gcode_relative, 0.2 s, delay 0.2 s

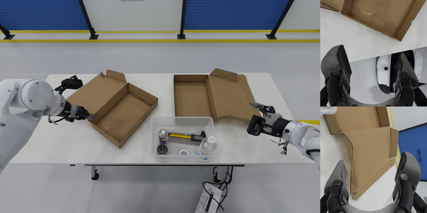R 526 -334 201, 74 49 -46, 62 -24 75, 83. L 493 338 223, 31 -16 -93, -17 -98 12, 78. Camera 148 23 780, 58 2 -82, 1 -100 -1

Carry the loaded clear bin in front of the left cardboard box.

T1 G91 G1 X1.4 Y10.3 Z-1.5 A-5.7 B-0.2 C5.9 S70.9
T2 G91 G1 X-0.7 Y1.1 Z1.0 A-0.2 B5.8 C0.2 S64.8
